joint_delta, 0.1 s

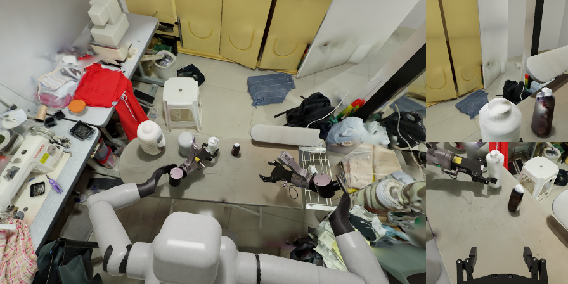R joints 46 99 -52 -111 68 19 47, 388 -275 166, 41 67 -62, 85 -53 -1, 70. L joints -50 39 79 -100 -63 5 23, 527 -23 59, 76 -60 -27, -62 -78 0, 50. Camera 19 -47 1144, 45 2 -89, 7 -100 2

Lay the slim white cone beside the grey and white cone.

R500500500500500500500501 L503497502506503494498459
